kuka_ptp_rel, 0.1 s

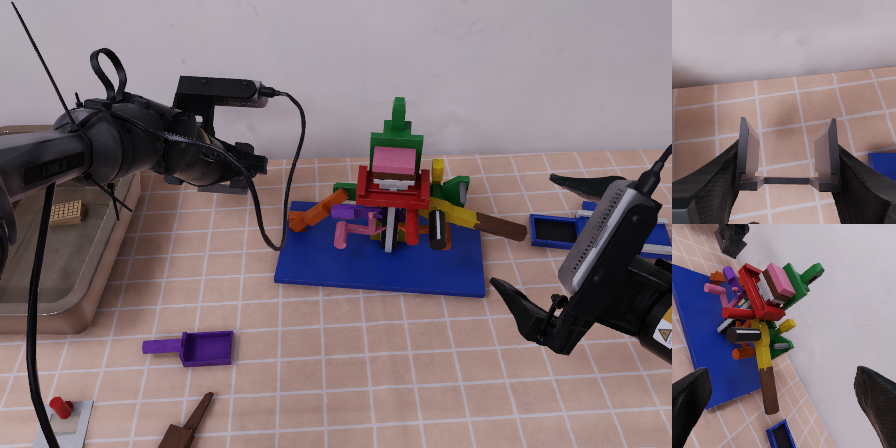R joints 14 86 -22 -21 -47 -40, 352 -155 161, 84 47 -27, 49 -46 75, 100. L joints -13 126 -92 11 20 -17, 558 175 70, 64 -7 -77, -12 -99 -1, 56. Camera 14 18 543, 68 2 -73, -1 -100 -3

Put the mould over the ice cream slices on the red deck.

R: GRIP(100.3)
L: PTP_REL {A1 -2.28, A2 -2.36, A3 0.23, A4 1.58, A5 1.69, A6 -3.05}
L: GRIP(44.7)
